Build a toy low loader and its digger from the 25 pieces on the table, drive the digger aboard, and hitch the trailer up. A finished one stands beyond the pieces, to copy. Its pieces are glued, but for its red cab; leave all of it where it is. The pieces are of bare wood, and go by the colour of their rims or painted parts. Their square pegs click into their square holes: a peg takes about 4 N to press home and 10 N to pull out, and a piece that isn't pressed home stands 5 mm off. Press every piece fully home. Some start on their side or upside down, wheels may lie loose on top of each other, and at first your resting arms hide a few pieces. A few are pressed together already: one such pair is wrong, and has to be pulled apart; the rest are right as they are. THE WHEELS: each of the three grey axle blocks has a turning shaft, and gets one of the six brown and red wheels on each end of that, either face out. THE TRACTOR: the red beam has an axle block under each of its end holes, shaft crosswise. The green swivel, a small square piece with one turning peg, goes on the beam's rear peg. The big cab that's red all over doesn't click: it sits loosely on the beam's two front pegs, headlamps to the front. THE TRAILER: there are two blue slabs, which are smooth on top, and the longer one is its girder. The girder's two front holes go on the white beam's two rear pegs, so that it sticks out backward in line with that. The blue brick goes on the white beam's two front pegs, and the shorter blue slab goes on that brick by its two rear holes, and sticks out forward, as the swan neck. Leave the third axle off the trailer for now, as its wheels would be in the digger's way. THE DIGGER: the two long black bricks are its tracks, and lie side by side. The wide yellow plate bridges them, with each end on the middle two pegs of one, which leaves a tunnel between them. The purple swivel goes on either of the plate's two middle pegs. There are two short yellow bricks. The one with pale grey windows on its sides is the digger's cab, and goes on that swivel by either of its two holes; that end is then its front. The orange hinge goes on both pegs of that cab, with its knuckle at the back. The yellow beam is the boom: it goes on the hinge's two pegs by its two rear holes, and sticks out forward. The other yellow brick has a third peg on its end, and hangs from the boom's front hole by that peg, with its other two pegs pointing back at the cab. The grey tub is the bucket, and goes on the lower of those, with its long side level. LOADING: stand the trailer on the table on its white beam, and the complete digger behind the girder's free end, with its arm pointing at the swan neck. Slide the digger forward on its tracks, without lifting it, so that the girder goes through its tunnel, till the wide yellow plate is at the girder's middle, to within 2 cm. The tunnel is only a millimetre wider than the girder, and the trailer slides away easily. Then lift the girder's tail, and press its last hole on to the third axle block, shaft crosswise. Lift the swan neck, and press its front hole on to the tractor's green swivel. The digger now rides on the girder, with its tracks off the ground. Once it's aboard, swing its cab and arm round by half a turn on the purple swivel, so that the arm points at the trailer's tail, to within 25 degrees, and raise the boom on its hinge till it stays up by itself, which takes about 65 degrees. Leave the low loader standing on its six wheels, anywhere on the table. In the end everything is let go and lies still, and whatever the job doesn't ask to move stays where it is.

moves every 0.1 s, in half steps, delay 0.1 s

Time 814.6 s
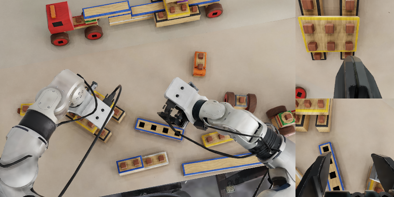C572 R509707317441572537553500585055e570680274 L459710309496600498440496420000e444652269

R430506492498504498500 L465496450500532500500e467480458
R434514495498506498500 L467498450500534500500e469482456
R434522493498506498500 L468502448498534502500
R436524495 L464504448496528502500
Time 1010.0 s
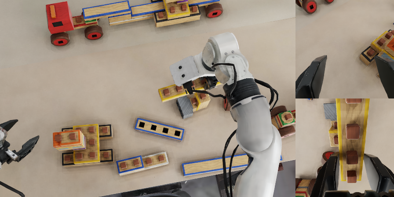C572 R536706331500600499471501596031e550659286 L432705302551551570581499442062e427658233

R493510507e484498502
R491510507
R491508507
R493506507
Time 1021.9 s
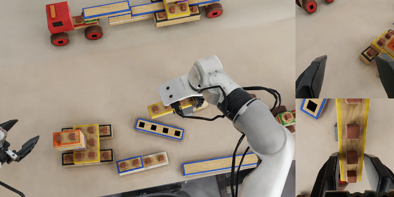C572 R529714323500600501469499595031e555656284 L432705302551551570581499442062e427658233

R501508494
R501508494
R501508494
R501506494
R501508494
R501508494
R501506494
R501508494
R501508494
R501506494
R501506494
R500502496
R500498500500500500490
R500498500500500500517
R500500500500500500517
R500498500500500500515
hold
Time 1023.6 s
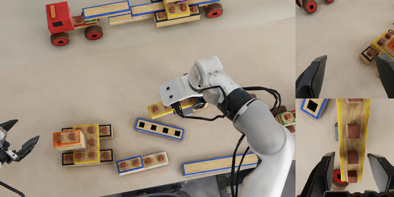C572 R530714323500600500469500595047e555656284 L432705302551551570581499442062e427658233

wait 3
R500488500
R500480500
R498462500
R500448500
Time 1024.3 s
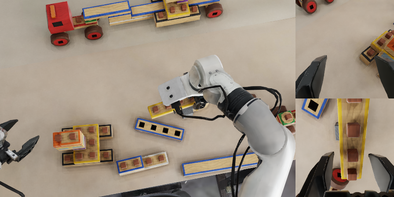C572 R530711323501600501469500595047e555655284 L432705302551551570581499442062e427658233

R498460500
R500480500
R500492500
R498494502
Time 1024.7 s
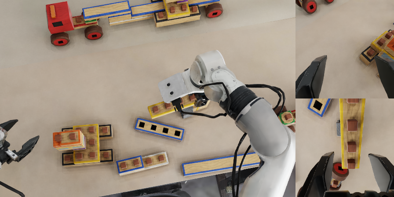C572 R530707322501600500469500595047e555653283 L432705302551551570581499442062e427658233

R498494502
R498494502
R498494502
R498494502
R498494502
R498494502
R498494502
R498494502
R500496502
hold
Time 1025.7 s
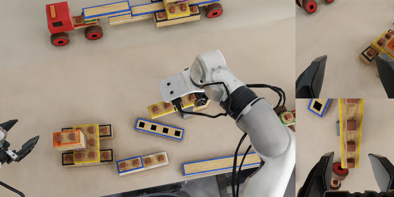C572 R529707322500600501469499595047e555653283 L432705302551551570581499442062e427658233

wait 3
R483500494494500513508
R465500490491500529508
R451502484486500539505
R449504484485500541500
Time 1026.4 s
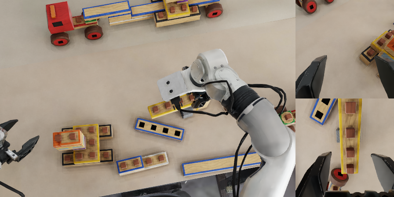C572 R525706321488599496469500595055e556654283 L432705302551551570581499442062e427658233

R465502488489498527500
R467500490491498523500
R469502490491500523500
R467504488489498525500
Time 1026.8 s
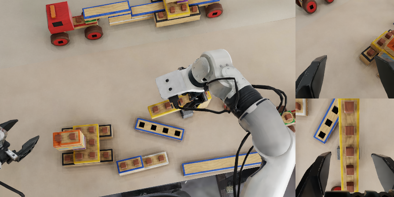C572 R520706320472595490470501595055e557656283 L432705302551551570581499442062e427658233

R475502491494498517500
R479502494494498515500
R479504492494498513500
R479504492494500515500
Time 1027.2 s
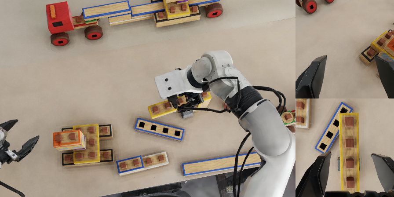C572 R516707319463592487469501595055e557658284 L432705302551551570581499442062e427658233

R477502489494498515500
R477502489492498515500
R481502492494498513500
R487502494495500509500
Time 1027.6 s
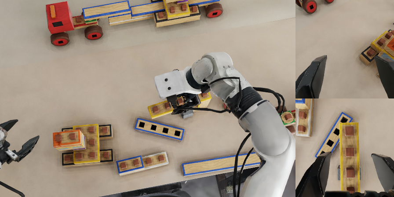C572 R514706318456588485469501595055e557660284 L432705302551551570581499442062e427658233

R491502495
R494502495
R494504495
R494504495
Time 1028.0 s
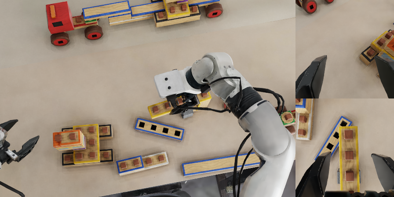C572 R513706318454587484470501595055e557660284 L432705302551551570581499442062e427658233

R496504496
R496504496
R494504495
R494504495
R495504493
R495504493
R495504493
R496504496
R496504496
R491520493502498500500
R485534490504498500500
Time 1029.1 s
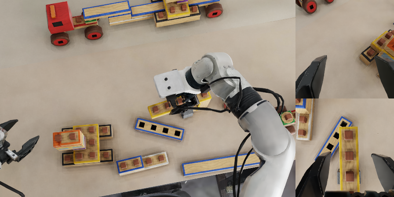C572 R513707318454587485470501595055e557661284 L432705302551551570581499442062e427658233

R483542486
R487542488
R489532491
R493524493
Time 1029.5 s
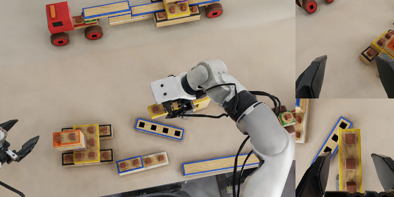C572 R510712317454587486469499595055e557663284 L432705302551551570581499442062e427658233

R497516494498498500460
R496510496500498500460
R498508496500500500460
R498508496500500500470
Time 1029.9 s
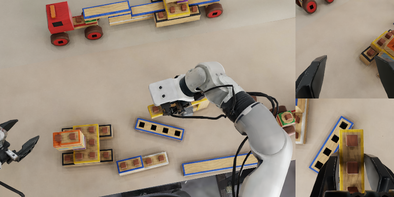C572 R510714316454587486469499595031e557664284 L432705302551551570581499442062e427658233

R496506496498500500470
R498506496498498500470
R498498496
R498490496
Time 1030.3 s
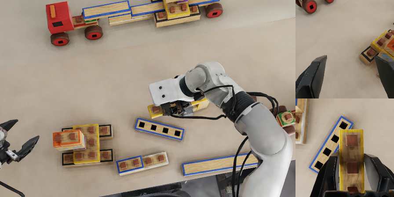C572 R510714317454588486469499595031e557663284 L432705302551551570581499442062e427658233

R496464496
R496440496
R494454495
R495480493
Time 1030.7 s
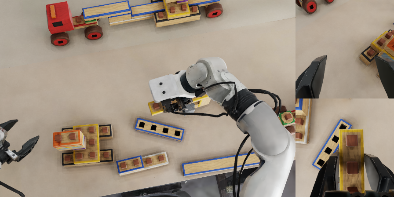C572 R510706317454588486469499595031e557660284 L432705302551551570581499442062e427658233

R497496494
R494498495
R496498498
R496498498
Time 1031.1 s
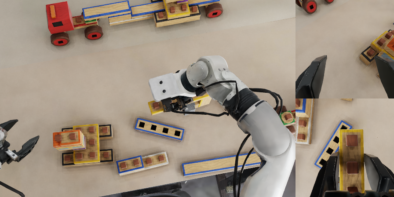C572 R510706317454587486469499595031e557659284 L432705302551551570581499442062e427658233

R494498497
R494498497
R494498497
R494498497
R494498497
R496498498
R496498498
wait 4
R471492491500504500490
R443486484500506500490
R432482482500508500490
R432484482498510500490
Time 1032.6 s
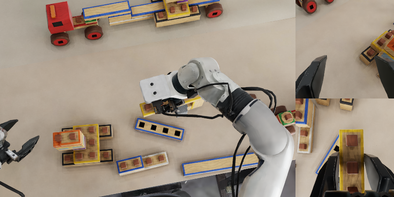C572 R502704314454587486470499596031e554658284 L432705302551551570581499442062e427658233

R429482484498512500490
R433482484498512500490
R433482486498512498490
R431482486500512498490
